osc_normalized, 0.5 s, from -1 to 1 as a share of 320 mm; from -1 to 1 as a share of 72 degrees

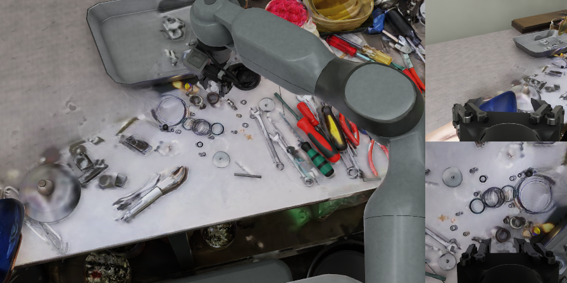R 618 -105 46, 0 0 -100, 71 71 0, 43. L 303 456 253, 77 -30 -56, -38 -93 -2, 89. Camera 91 14 1166, 34 -7 -94, -22 -98 0

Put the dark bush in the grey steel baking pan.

[0.002, 0.006, -0.059, 0.000, 0.000, 0.000, 0.04, 0.000, 0.000, 0.000, 0.000, 0.000, 0.000, -1.00]
